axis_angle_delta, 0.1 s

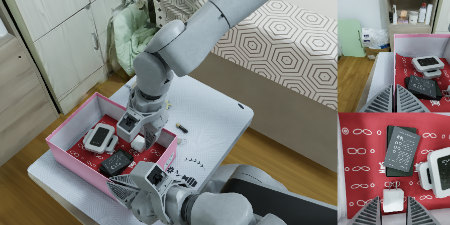R 549 94 53, 21 1 -98, 98 7 21, 45. L 497 249 101, 85 6 -52, 7 -100 0, 4. Camera 191 442 787, 37 -50 -78, -80 -60 0

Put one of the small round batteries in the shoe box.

right position: 0.2 -0.2 5.1; rotation: 0.98 -0.02 -0.19 0.1; gripper: 4.6
left position: 0.0 0.0 0.0; rotation: 0.95 -0.22 -0.21 0.1; gripper: 0.0
